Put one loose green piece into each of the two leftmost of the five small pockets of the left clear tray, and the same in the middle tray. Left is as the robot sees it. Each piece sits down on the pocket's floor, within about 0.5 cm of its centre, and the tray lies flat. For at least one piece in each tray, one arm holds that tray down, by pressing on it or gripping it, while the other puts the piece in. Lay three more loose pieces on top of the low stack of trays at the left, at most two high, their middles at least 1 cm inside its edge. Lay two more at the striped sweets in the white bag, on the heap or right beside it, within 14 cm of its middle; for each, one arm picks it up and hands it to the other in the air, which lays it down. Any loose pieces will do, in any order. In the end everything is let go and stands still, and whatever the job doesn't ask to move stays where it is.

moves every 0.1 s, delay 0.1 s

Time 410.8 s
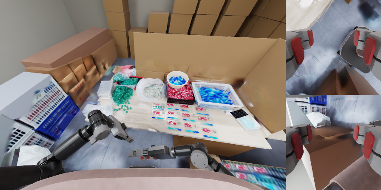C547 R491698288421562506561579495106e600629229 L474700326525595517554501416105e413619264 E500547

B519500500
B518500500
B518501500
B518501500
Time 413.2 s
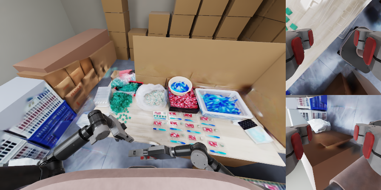C547 R489697288421562505561579495106e598628230 L471699326525595517554501416105e410619263 E500547

B519500500
B519500500
B519500500
B519500500
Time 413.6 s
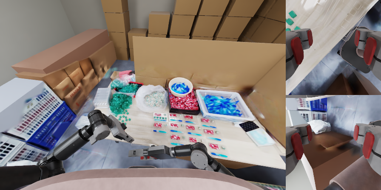C547 R491696292421562505561579495106e600627233 L473698329525595517554501416105e412618267 E500547

B519501500
B519501500
B519500500
B518500500
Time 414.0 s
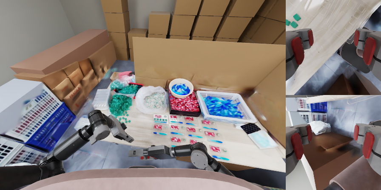C546 R490695291421562505561579495106e599626232 L472697329525595517554501416105e411616267 E500547

B518500500
B518500500
B519500500
B519501500
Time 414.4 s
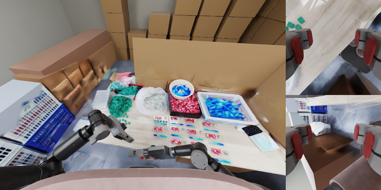C547 R490696289421562505561579495106e599627230 L472698326525595517554501416105e411618264 E500547

B519501500
B519500499
B519500500
B519500500
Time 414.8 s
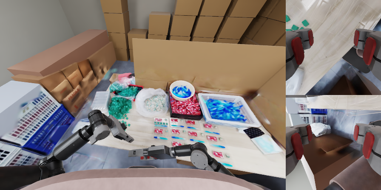C547 R489697289421562505561579495106e598628230 L471699326525595517554501416105e410618264 E500547

B519500500
B519500500
B519501500
B519501500
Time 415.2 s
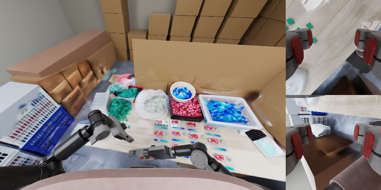C546 R490695291421562505561579495106e599626232 L472697329525595517554501416105e411616266 E500547

B519500500
B519500500
B519500500
B518500500
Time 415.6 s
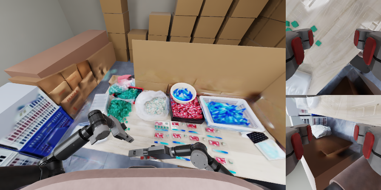C547 R492697292421562506561579495106e601628233 L475699330525595517554501416105e413619268 E500547

B518500500
B518500500
B519501500
B519500500
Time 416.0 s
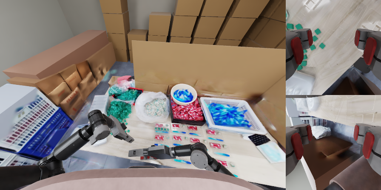C548 R488699288421562505561579495106e597630230 L470701325525595517555501416105e409621263 E500547

B519500500
B519500500
B519501500
B519501499
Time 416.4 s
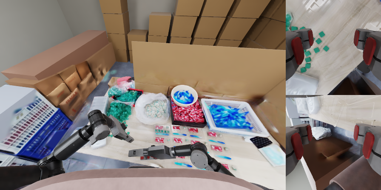C547 R489696287421562505561579495106e599627229 L471698325525595517555501416105e411617262 E500547

B519500499
B519500500
B519500500
B519501500
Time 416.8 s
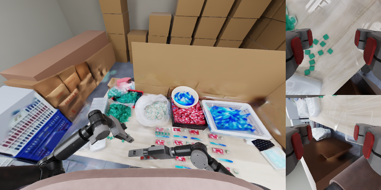C547 R494697293421562505561579495106e603628235 L476698330525595517555501416105e415618267 E500547

B519501500
B514500500
B509500500
hold
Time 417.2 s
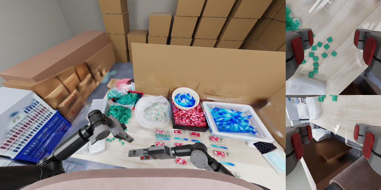C547 R488695287421562505561579495106e598626228 L471697325525595517554501416105e410616262 E500547

hold
hold
hold
hold
